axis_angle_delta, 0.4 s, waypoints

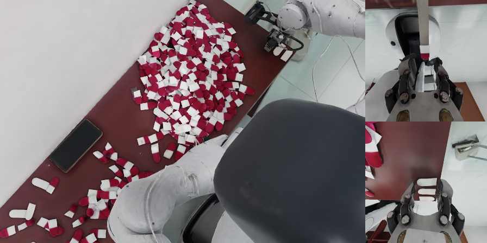R 326 -569 14, 14 1 -99, 1 -100 -1, 56. L 155 -126 34, -12 0 -99, -2 -100 0, 41. Camera 170 105 1192, 18 -22 -96, -78 -63 0

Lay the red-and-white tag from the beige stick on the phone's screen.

right position: 0.9 -0.2 7.9; rotation: -0.72 -0.59 -0.37 0.9; gripper: 5.6
left position: 0.4 0.2 -2.3; rotation: 0.21 0.19 -0.96 0.5; gripper: 3.8
